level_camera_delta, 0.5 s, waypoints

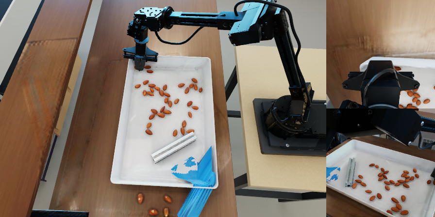R -72 519 404, -13 98 -16, 99 12 -6, 0. Camera 541, 0 90 44, 100 0 0

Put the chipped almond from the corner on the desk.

R498498464500499500500
